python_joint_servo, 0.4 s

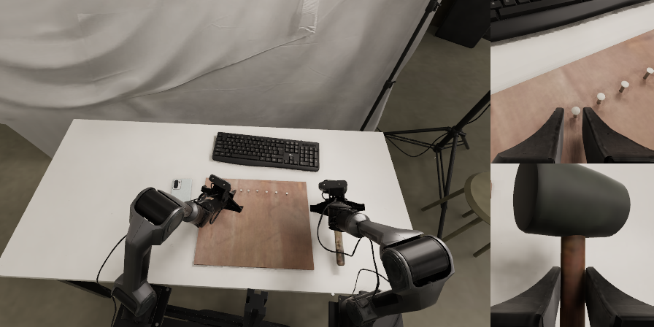R joints 27 91 -32 -76 27 85, 325 -284 87, 56 -25 -79, -5 -96 27, 19. L joints -25 117 -40 1 -35 -4, 380 81 33, 70 -38 -60, -48 -88 0, 14. Camera -104 15 946, 56 2 -83, 5 -100 1
right.servo_j([0.473, 1.594, -0.566, -1.320, 0.463, 1.485])
right.gripper.move(0.019)
left.servo_j([-0.438, 2.037, -0.701, 0.010, -0.617, -0.070])
left.gripper.move(0.014)

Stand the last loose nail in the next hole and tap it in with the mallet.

right.servo_j([0.488, 1.765, -0.615, -1.392, 0.671, 1.465])
right.gripper.move(0.000)
